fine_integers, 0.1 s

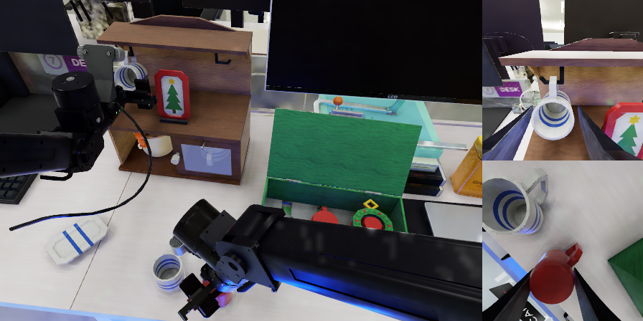R 217 63 45, 20 24 -95, 78 -62 0, 54. L 557 301 219, 100 -4 -7, -4 -100 0, 72. Camera -17 -6 607, 68 8 -72, 12 -99 0
21662,6262,4513,-26804,-12915,-4307,5367,55720,30141,21945,22735,-460,21221,7231

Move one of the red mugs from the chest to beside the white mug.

21667,6247,4500,-26790,-12900,-4274,7008,55745,30229,22055,22735,-460,21221,4352
